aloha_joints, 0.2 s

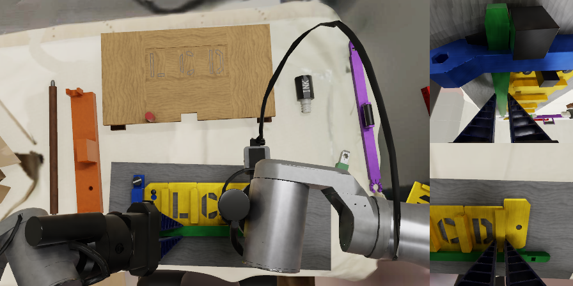R joints -57 -39 72 -109 -58 85 -9, 245 -91 22, -1 -2 -100, 2 -100 2, 13. L joints -13 48 -44 -118 58 57 -46, 207 52 15, 0 -54 -84, 100 0 0, 19. Camera 304 1 749, 10 -3 -100, 0 -100 3
[-0.224, 0.837, -0.761, -2.059, 1.019, 0.989, -0.802, 0.18, -0.996, -0.674, 1.249, -1.903, -1.008, 1.490, -0.164, 0.13]

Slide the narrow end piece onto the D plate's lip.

[-0.224, 0.837, -0.761, -2.059, 1.019, 0.989, -0.802, 0.00, -0.987, -0.677, 1.256, -1.928, -1.000, 1.497, -0.144, 0.00]
